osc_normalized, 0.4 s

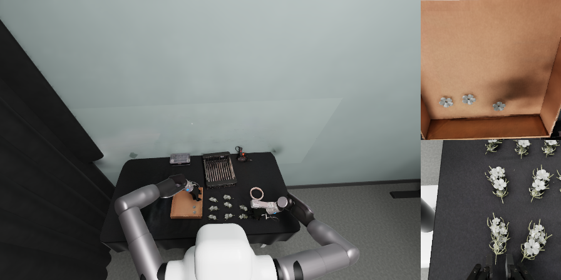R 336 -229 55, 5 68 -74, 100 -7 -1, 16. L 464 95 77, 0 -36 -93, 100 -3 1, 34. Camera -63 29 1277, 65 -1 -76, -3 -100 -1

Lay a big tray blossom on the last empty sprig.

[-0.014, -0.058, -0.003, -0.022, -0.004, -0.046, 0.54, 0.015, 0.020, -0.022, 0.000, 0.000, 0.000, 0.02]
